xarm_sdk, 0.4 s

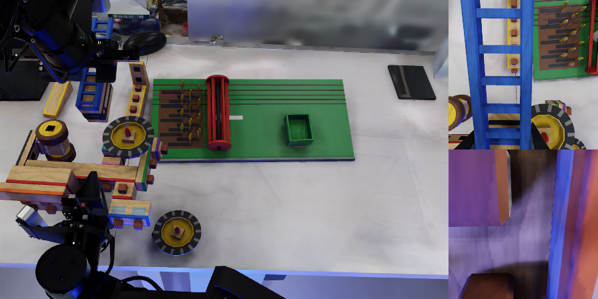R 320 215 112, 100 8 1, -1 2 100, 31. L 419 209 264, 42 -4 -91, 3 -100 6, 31. Camera -1 -2 701, 57 1 -82, 8 -100 4
right.set_servo_cartesian([319.7, 214.5, 111.9, 89.5, 0.9, 94.7])
right.set_gripper_position(303)
left.set_servo_cartesian([419.4, 208.7, 263.8, 175.9, -24.5, 3.6])
left.set_gripper_position(300)

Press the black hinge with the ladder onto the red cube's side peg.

right.set_servo_cartesian([319.7, 214.5, 111.7, 89.5, 1.0, 94.7])
right.set_gripper_position(0)
left.set_servo_cartesian([319.4, 157.2, 270.5, 174.4, -20.2, 2.6])
left.set_gripper_position(0)
